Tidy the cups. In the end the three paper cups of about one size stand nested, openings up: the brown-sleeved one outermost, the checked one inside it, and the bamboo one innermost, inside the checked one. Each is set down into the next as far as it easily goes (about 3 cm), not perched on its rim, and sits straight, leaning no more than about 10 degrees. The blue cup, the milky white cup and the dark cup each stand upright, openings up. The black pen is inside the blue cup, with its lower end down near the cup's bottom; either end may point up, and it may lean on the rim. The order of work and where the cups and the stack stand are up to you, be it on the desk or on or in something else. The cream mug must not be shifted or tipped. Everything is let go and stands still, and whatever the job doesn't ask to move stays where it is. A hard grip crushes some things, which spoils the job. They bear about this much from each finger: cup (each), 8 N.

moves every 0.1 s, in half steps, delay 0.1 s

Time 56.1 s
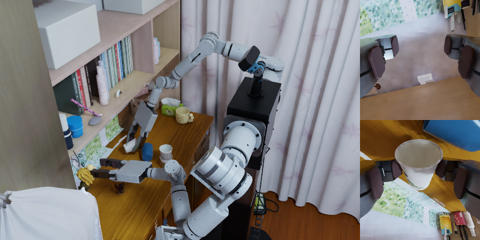C534 R430826660460590482547504412065e537674676 L396794576406515531466473410101e506793462 E500550

R504488500
R500496500
hold
hold
R504494498500498500500
R506488498500496500500
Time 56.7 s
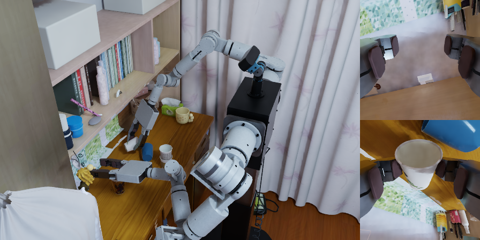C534 R431824660460590482550504413065e538671679 L396794576406515531466473410101e506793462 E500550

R512472493499484503500
R521460489498472505500
R529450486498454512500
R532446482500440515500
R533448486505432522500
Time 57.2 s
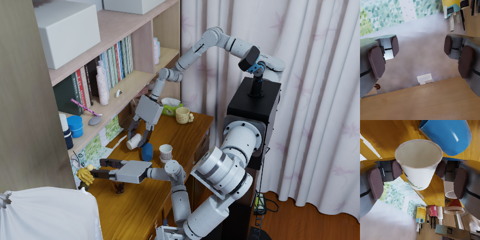C534 R438815655463587467577509437065e544667691 L396794575406515530467473410101e507793462 E500550

R539452479512420530500
R535456481514420533500
R535460481512424534500
R536462478513426536500
R536466483514428538500e526502541
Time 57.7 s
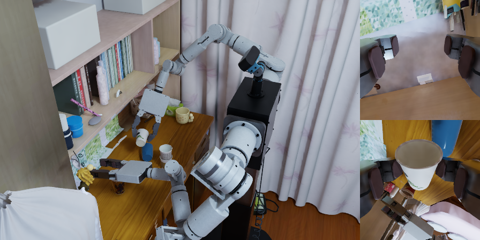C534 R447804650467582453592539502065e551667707 L396794575406515530466473410101e507793462 E500550

R535464479511428541500
R535466481511430541500
R535468481510432544500
R533466480508432546500
R535468481508434546500e519514531
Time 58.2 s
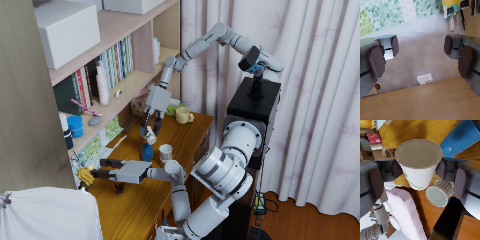C534 R458794643473575439539566564065e559670719 L396794575406515530466473410101e507793462 E500550

R535470481507434549500e517514525
R535470481506436550500
R536470478504434552500
R535472479503436555500
R535474479502440556500
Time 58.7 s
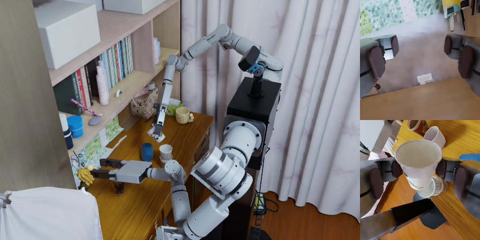C534 R468786637480568429466563570065e563676726 L396794575406515530466473410101e507793462 E500550

R535480479500440558500
R535484479499440561500
R535496479498444562500
R535504479497446560500
R528522484497460545500e496538506
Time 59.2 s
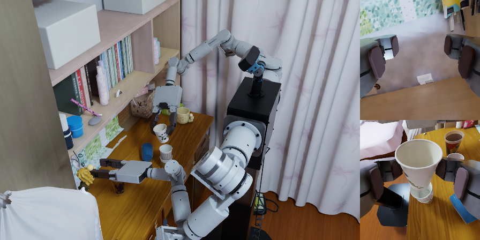C534 R478783631487557419405517527065e566687733 L396794576406515530466473410101e507793462 E500550

R518538490498474531500e492532501
R511536495500486515500
R504528498
R502514499
R502504499
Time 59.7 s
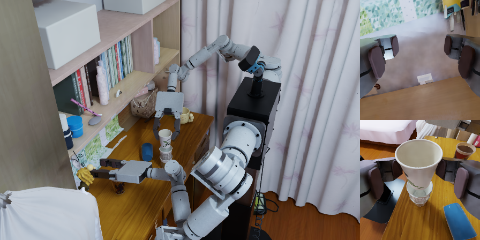C534 R482790629490555417401504514065e565694734 L396794576406515530466473410101e506793462 E500550

hold
hold
R498508501
R498514501
R500522500
R500524500
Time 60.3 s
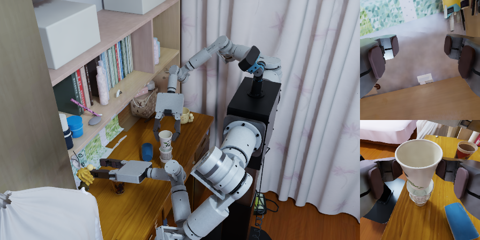C534 R482793629490555417401504514065e564695734 L396794576406515530466473410101e506793462 E500550

R500518500
R501512497
R499506498
hold
hold
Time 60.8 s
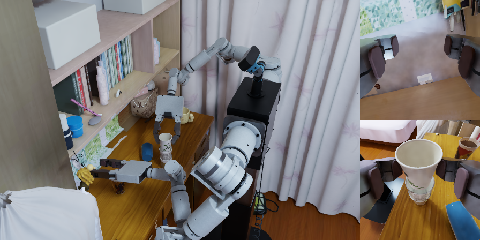C534 R481796629490555417401504514065e563698734 L396794576406515530466473410101e506793462 E500550

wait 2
R500502500
R498506501
R500518500
R500526500
R500522500
R500516500
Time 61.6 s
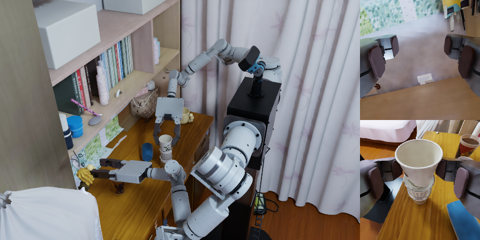C534 R481800629490555417401504514065e563700733 L396794576406515530466473410101e506793462 E500550

R500508500
R500502500
hold
hold
R500500500499500503540
